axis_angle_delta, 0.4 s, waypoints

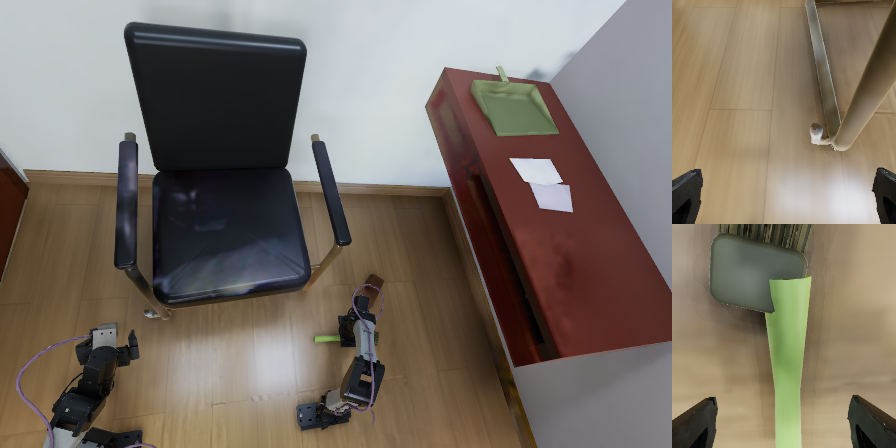R 259 -455 70, 0 0 -100, -100 7 0, 68. L 277 301 291, 82 4 -58, 4 -100 -1, 90. Camera 6 -2 1460, 46 -30 -84, -15 -95 26

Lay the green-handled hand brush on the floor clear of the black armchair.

right position: -0.2 0.2 -4.5; rotation: 0.42 0.88 -0.22 0.9; gripper: 6.6
